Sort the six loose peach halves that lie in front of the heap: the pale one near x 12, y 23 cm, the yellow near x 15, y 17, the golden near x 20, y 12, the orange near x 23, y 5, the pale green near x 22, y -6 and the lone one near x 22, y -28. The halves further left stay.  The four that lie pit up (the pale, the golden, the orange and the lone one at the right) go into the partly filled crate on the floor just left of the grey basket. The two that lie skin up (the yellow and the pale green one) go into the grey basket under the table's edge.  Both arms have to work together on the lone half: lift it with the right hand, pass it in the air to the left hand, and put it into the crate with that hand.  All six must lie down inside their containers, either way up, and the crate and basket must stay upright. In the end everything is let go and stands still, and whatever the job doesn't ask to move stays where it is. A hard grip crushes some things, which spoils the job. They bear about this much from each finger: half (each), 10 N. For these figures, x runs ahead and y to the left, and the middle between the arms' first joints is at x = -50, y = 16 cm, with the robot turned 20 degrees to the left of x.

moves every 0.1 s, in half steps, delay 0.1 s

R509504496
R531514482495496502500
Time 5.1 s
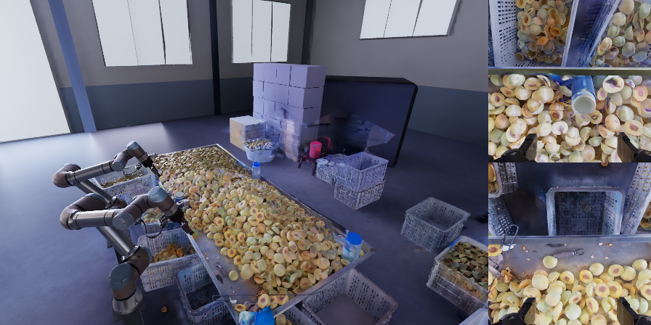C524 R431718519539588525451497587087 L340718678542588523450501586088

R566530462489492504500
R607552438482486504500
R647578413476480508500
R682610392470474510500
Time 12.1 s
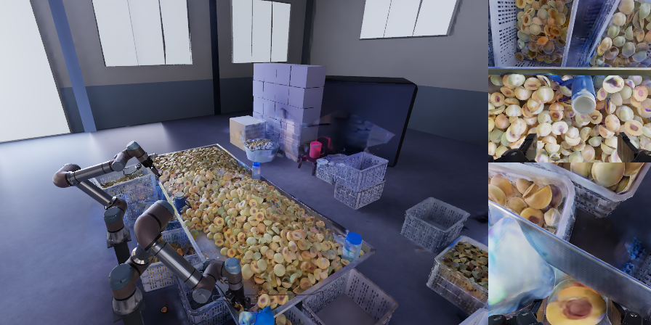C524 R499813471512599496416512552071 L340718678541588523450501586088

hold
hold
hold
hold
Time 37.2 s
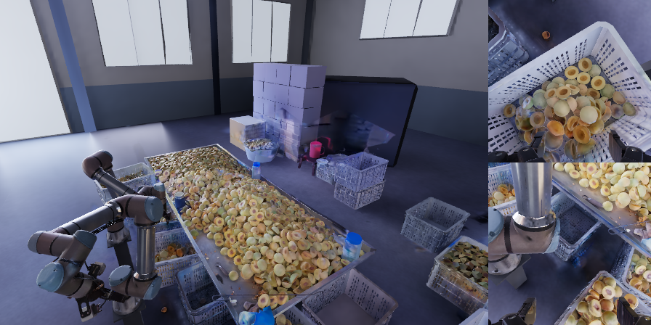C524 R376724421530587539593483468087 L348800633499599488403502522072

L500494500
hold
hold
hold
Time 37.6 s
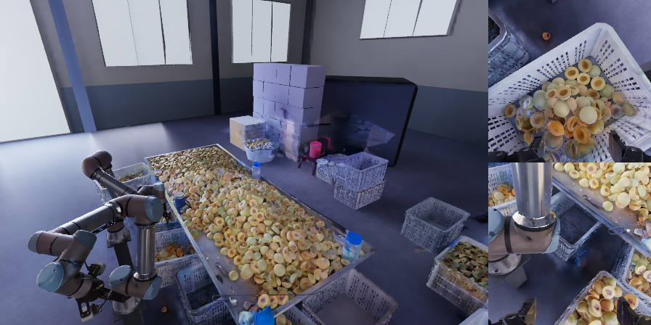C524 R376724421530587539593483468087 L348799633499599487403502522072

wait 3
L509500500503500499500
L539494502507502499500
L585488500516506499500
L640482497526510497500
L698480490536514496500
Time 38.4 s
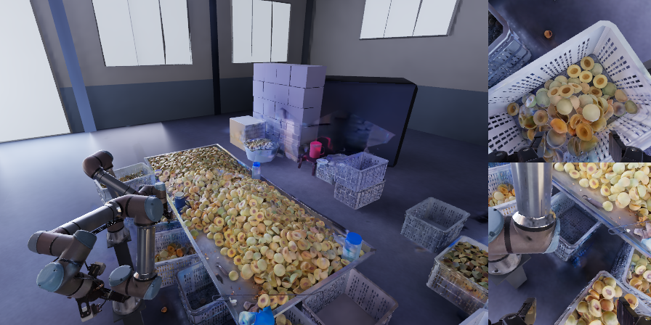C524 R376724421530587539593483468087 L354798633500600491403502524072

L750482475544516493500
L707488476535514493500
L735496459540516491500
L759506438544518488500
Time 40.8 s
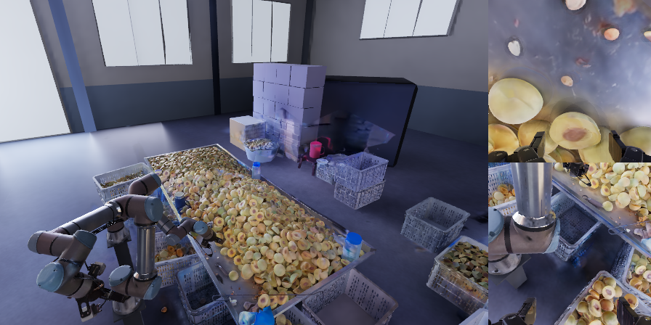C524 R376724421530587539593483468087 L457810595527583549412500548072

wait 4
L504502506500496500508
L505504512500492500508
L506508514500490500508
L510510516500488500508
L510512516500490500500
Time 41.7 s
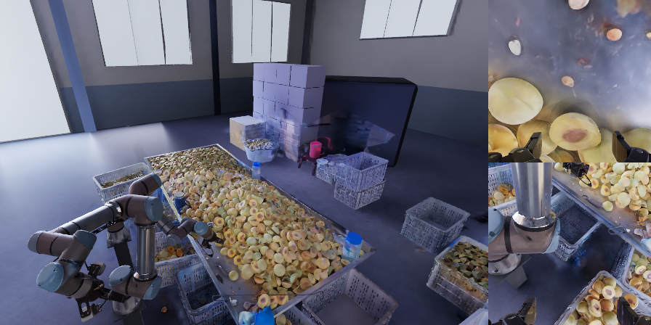C524 R376724421530587539593483468087 L457811595526583550411500546081

L510514516498490499500
L507510513498492499500
L507510513498494499493
L505510512500494500493
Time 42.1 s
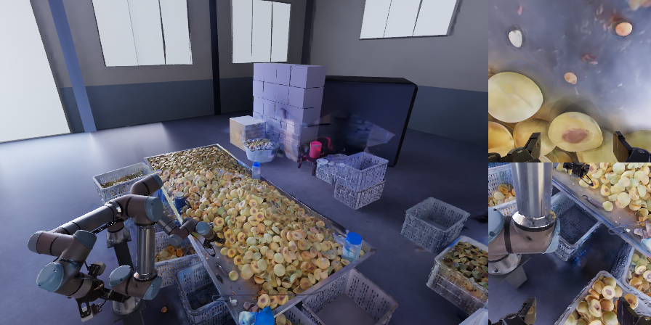C524 R376724421530587539593483468087 L458812597524583551410500543081

L505510512500496500493
L505510512
L504510509
L504508509
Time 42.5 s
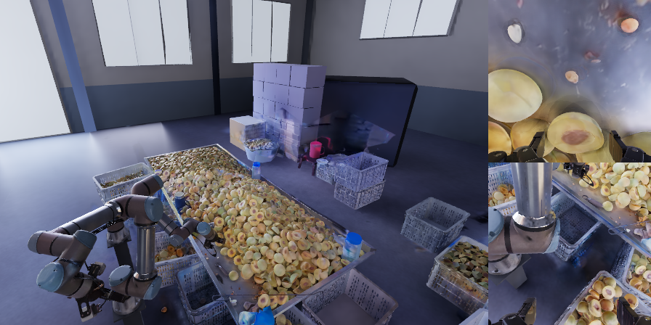C524 R376724421530587539593483468087 L459813598523583551409500541073

L505508507
L505506507
L505506507
L504506506
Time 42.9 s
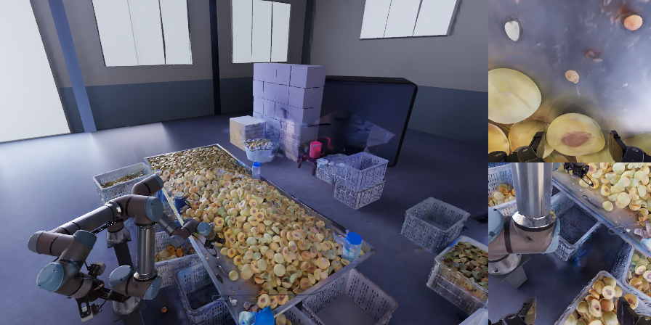C524 R376724421530587539593483468087 L459814599523583551409500541073

L504506506
L504506506
L503508508
L503508508
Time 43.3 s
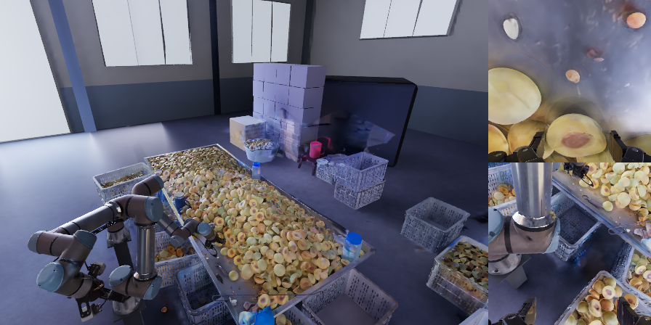C524 R376724421530587539593483468087 L459815599523583551409500541073

L503508508
L503508508
L503506508
L502504505
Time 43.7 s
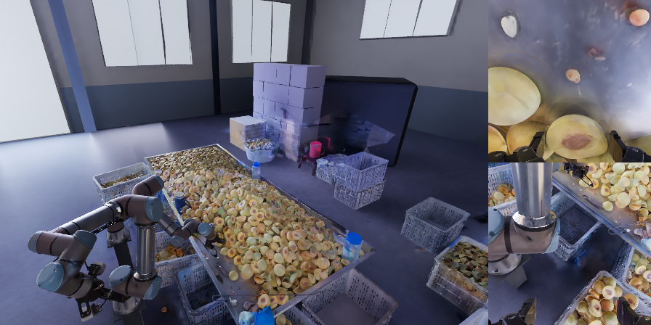C524 R376724421530587539593483468087 L460816599523583551409500541073

L502504505
L500502504
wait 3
L500500500500500500492
L500500500500500500492
L500500500500500500492
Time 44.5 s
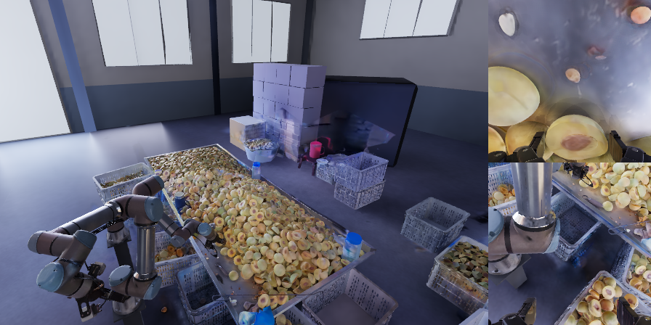C524 R376724421530587539593483468087 L460816600523583551409500541073

hold
L496500500
L494494495
L496494496
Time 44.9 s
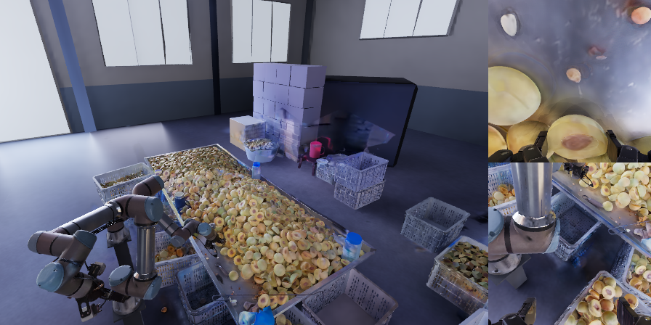C524 R376724421530587539593483468087 L460816600523583551409500541066

L496494496
L496492494
L498494495
L498494495
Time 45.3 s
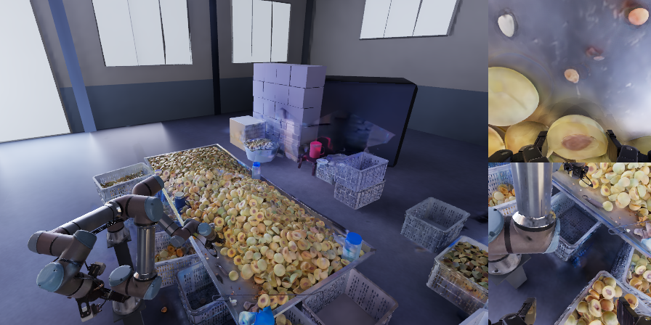C524 R376724421530587539593483468087 L459816600523583551409500541066

L500494496
L499496497
hold
hold
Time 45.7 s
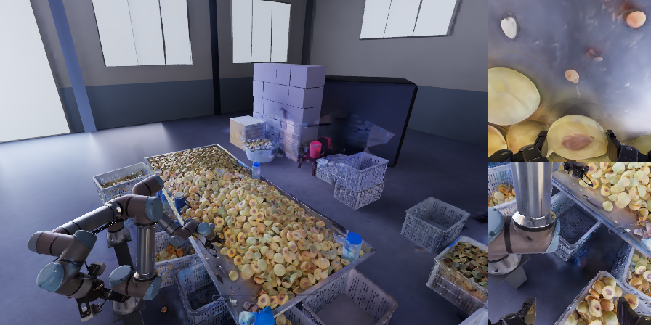C524 R376724421530587539593483468087 L459815599523583551409500541066

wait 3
L496500503
L483492507495500502500
L463482515488502501500
L438468525479502501500
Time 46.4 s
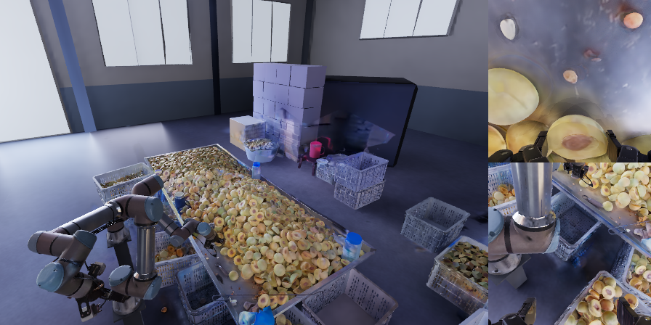C524 R376724421530587539593483468087 L458815599523583550409500541066

L409454535470504501500
L381444541462506501500
L351436546455510500500
L324434548452512498500
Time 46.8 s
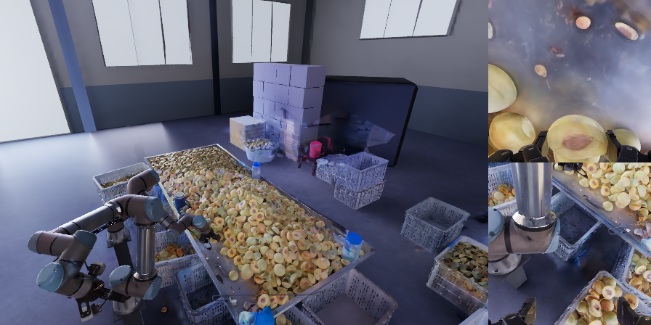C524 R376724421530587539593483468087 L446809603523589538410505543066

L300432547448516496500
L280436546445518493500
L265442541445522490500
L256448536444524487500
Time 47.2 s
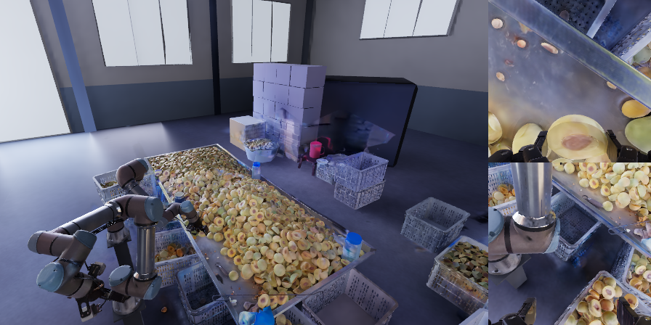C524 R376724421530587539593483468087 L422801609527595516413517546066

L253458528445526484500
L256466523450526484500
L267476515454526481500
L284484510460524482500
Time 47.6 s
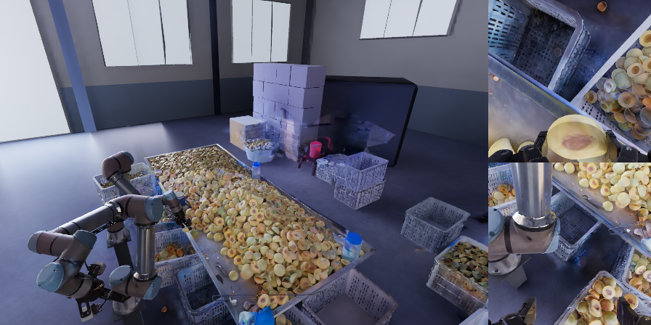C524 R376724421530587539593483468087 L393795612533594492419533549066

L311492506466522483500
L344498502471518486500
L386500501480512490500
L426502501487508494500
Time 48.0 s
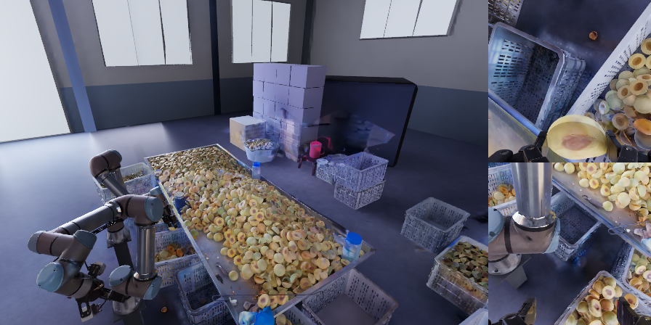C524 R376724421530587539593483468087 L371794612538589476426545551066

L459500502493504496500
L479500501
L490500502
hold
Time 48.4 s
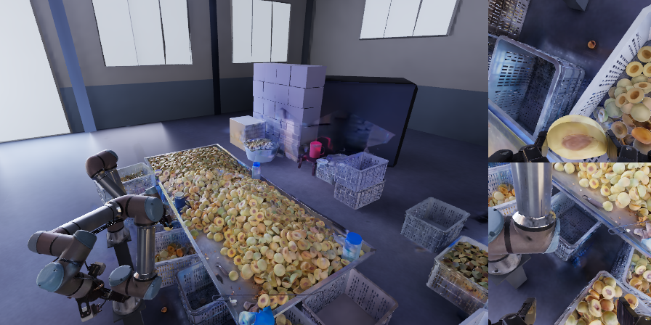C524 R376724421530587539593483468087 L366794612538588472428547551066

hold
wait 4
L504506502
L509522504503498504500
L515546510507494508500
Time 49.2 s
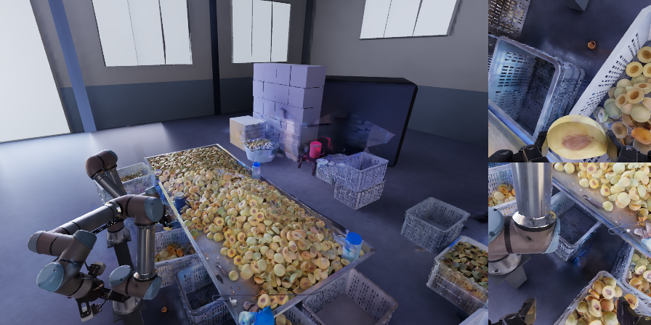C524 R376724421530587539593483468087 L366795613539588472428548550066

L523578516513490515500
L528608525518486522500
L531640531524484528500
L527670540529480532500
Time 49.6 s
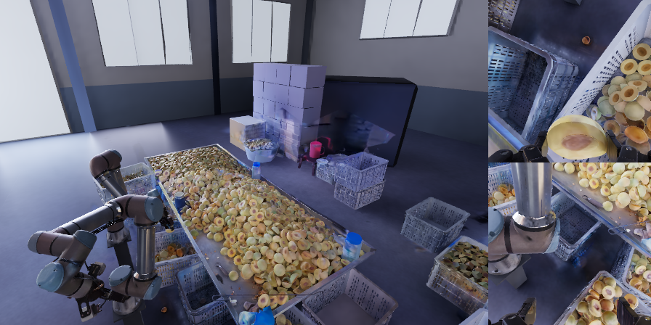C524 R376724421530587539593483468087 L368805615533592479423540550066

L521694548534480535500
L509714558538478537500
L494728566539478538500
L478734572542480537500
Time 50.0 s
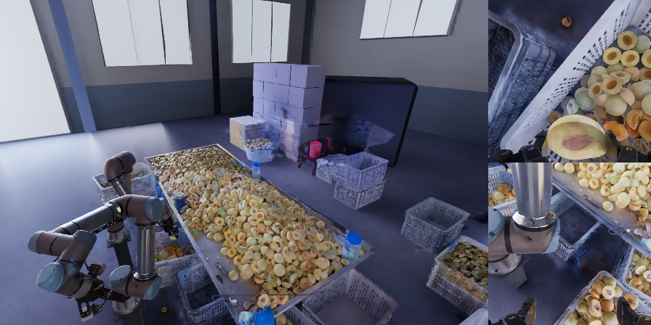C524 R376724421530587539593483468087 L371828621520598495414520546066

L461734577543482535500
L447726579541484534500
L435710580540486531500
L430688577538488528500
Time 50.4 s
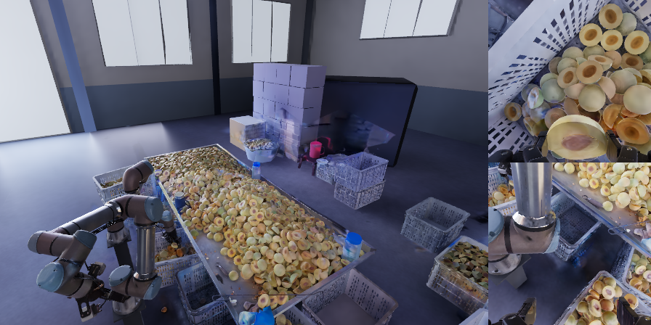C524 R376724421530587539593483468087 L366856630505599513409500541066

L431662571533490523500
L437630558529492519500
L451594545521496513500
L468560529513498509500
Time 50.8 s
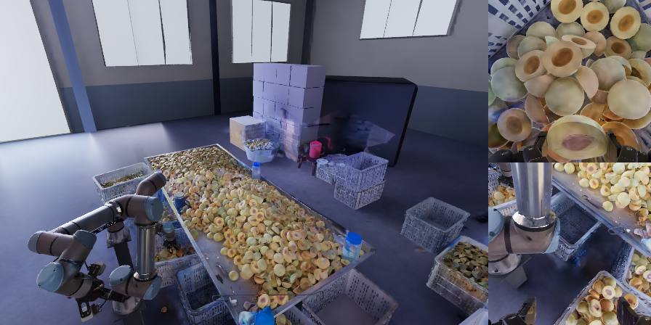C524 R376724421530587539593483468087 L358874639495597526408486537066

L481534515507498504500
L492518507
L496508503
L499504502
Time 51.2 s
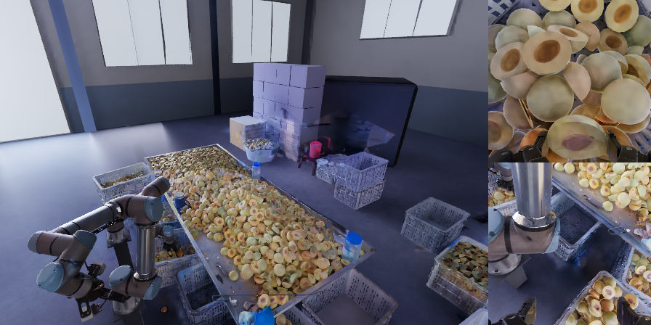C524 R376724421530587539593483468087 L356878641493596528408483535066

hold
hold
hold
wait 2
L500500500500500500510
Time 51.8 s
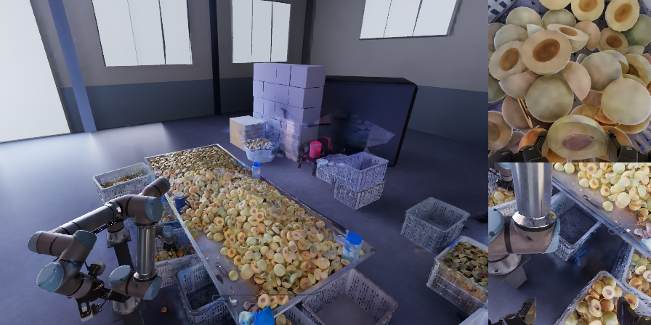C524 R376724421530587539593483468087 L356879641493596529408483535066

L500498500500500500510
L500498500500500500510
L500498500500500500510
hold
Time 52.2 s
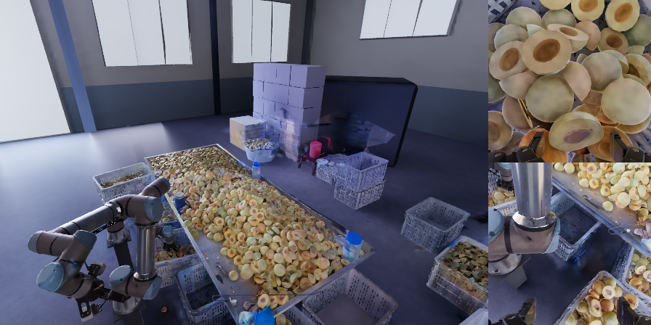C524 R376724421530587539593483468087 L356879641493596529408483535076

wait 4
L502496496
L513480488495502497500
L526454475489502495500
L542424461483504489500
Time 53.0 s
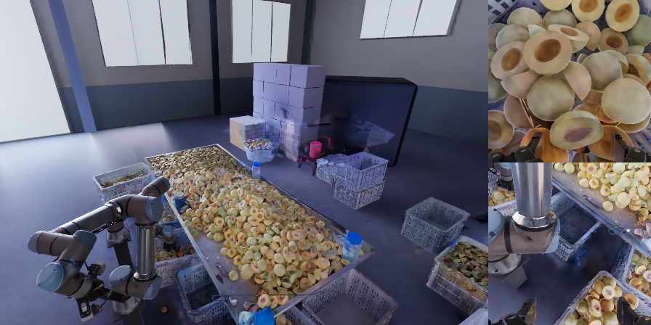C524 R376724421530587539593483468087 L357877640494596528408484536076

L556390447477506484500
L564358436471508478500
L565328428465512476500
L563304424461514471500
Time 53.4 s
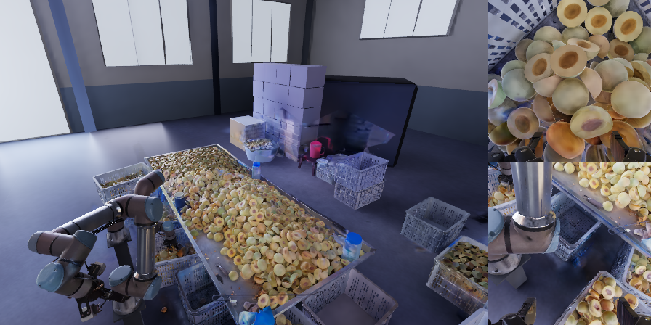C524 R376724421530587539593483468087 L364863633502598518408494539076

L555284422458516468500
L541272422457518465500
L526266426458520463500
L510268431461522462500
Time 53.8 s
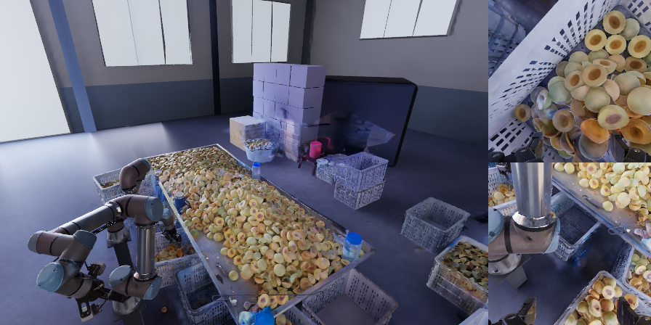C524 R376724421530587539593483468087 L370837624516599500412514545076

L495278439463522461500
L482294446467522463500
L474316453471522465500
L470344462475520470500
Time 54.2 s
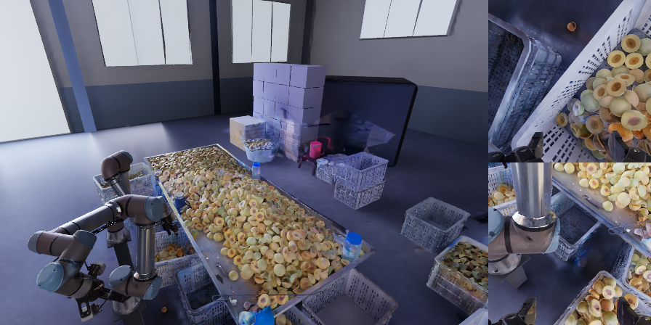C524 R376724421530587539593483468087 L370811616530594483420534549076

L470374471479516476500
L476410481485512481500
L484442487490508488500
L490468493495504493500
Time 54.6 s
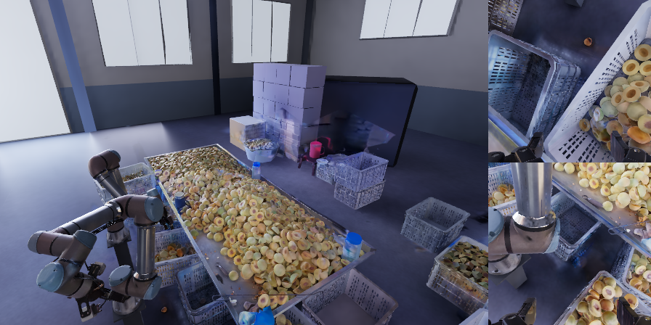C524 R376724421530587539593483468087 L367797613538589474427546551076

L495484497
L496492498
hold
hold
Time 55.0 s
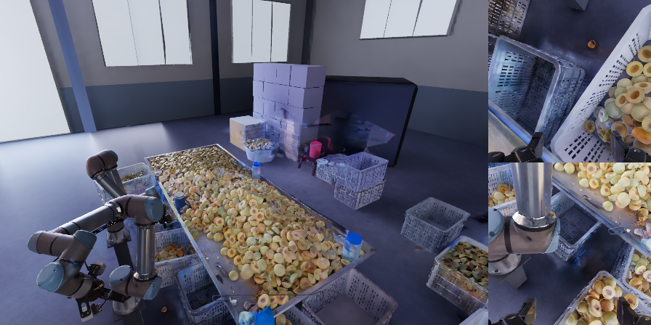C524 R376724421530587539593483468087 L366795612539588472428548551076

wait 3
L505500498
L522496496503504499500
L545490491507506499500
L578480483510512498500
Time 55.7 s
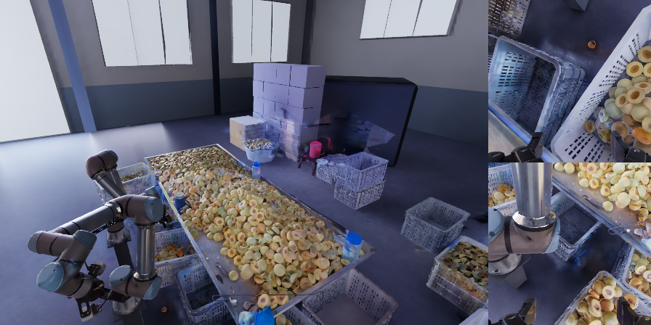C524 R376724421530587539593483468087 L367794612539588472429548551076

L608474476515516496500
L640468465520520496500
L667466456525526495500
L693466445530530495500
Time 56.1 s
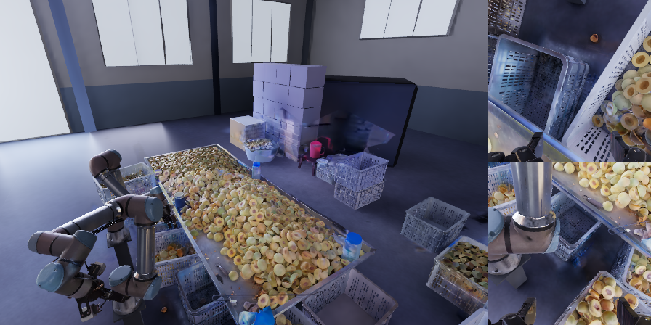C524 R376724421530587539593483468087 L380791609538589475433545559076

L716468436532534494500
L732474426535536493500
L743480416537540494500
L690488434530530495500
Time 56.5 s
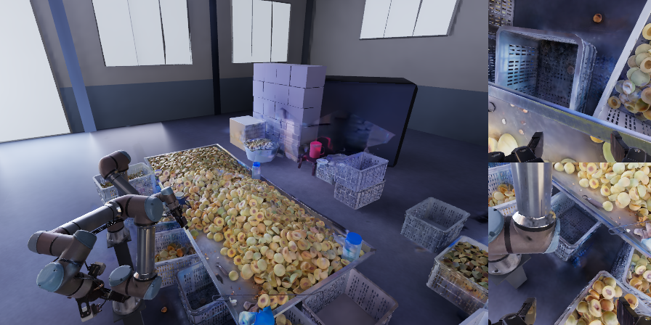C524 R376724421530587539593483468087 L406787601537591482444537574076

L693496427531534496500
L700506419533536496500
L716516405538540496500
L727526395540544496500
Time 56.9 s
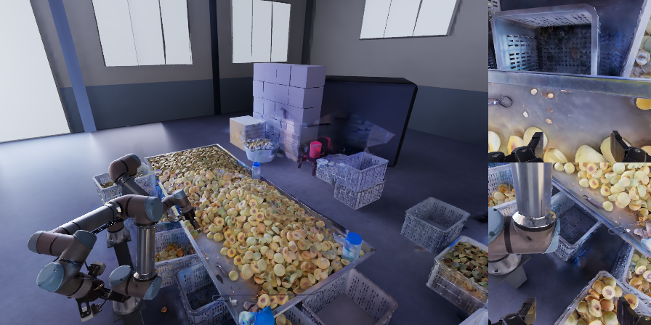C524 R376724421530587539593483468087 L431787592537592489456528585076

L726538388542546496500
L719548384542546496500
L706558384541546498500
L689566387541546498500
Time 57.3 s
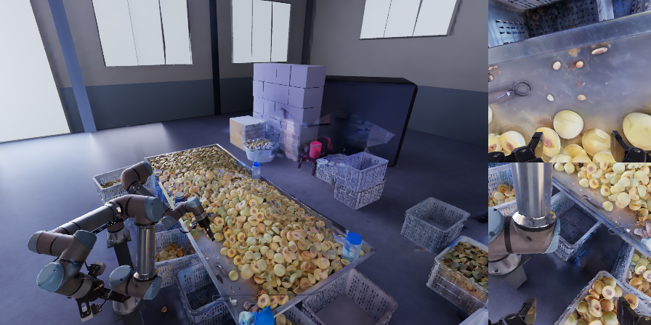C524 R376724421530587539593483468087 L458791578537593498473512596076

L669572390540544500500
L650574398538542501500
L630574406535538502500
L609572416533536501500
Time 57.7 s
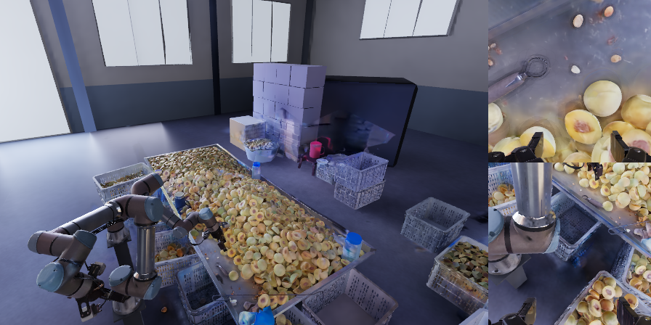C524 R376724421530587539593483468087 L478799565537593506491497600076

L590566427529532501500
L571558439524526501500
L555548454520520501500
L537536467513514500500
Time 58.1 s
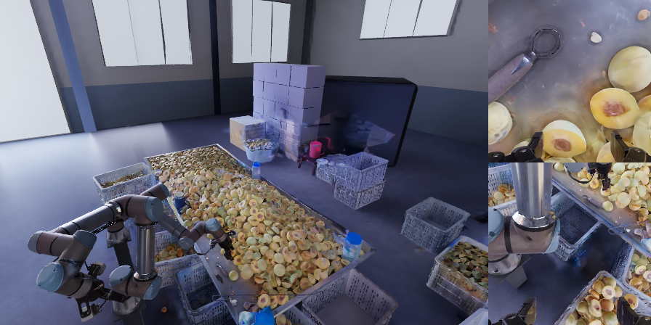C524 R376724421530587539593483468087 L488807557538592512504485599076

L523524480509510500500
L514514489504506500500
L507508495
L505506498
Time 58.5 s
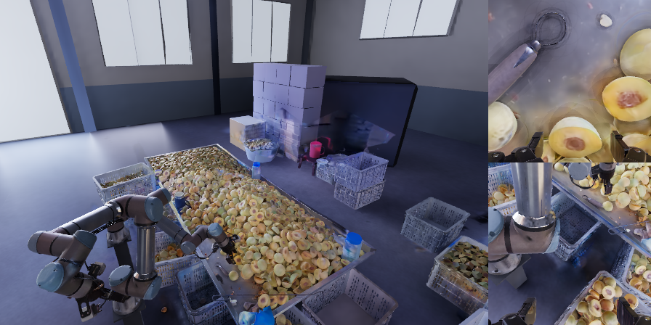C524 R376724421530587539593483468087 L491809554538591514508482598076

L503504499
hold
hold
hold
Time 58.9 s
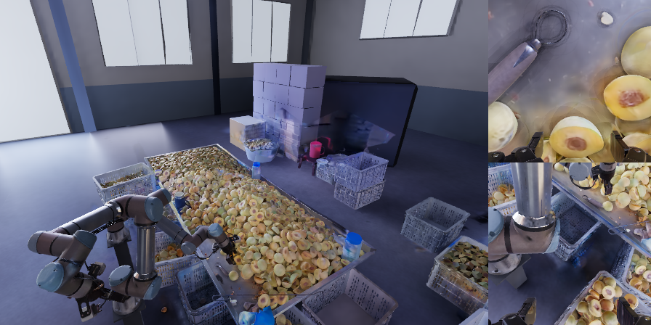C524 R376724421530587539593483468087 L491810554538591514508482598076

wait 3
L504504502500502500500
L505508503500506500500
L507512504500506500500
L509514504500506500500
L508514506
L509514504500506500500
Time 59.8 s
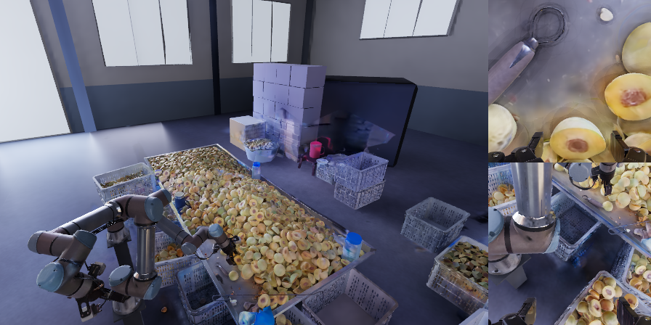C524 R376724421530587539593483468087 L492811554539591513511481598076

L507514504
L507510504
L504510504
L504508504
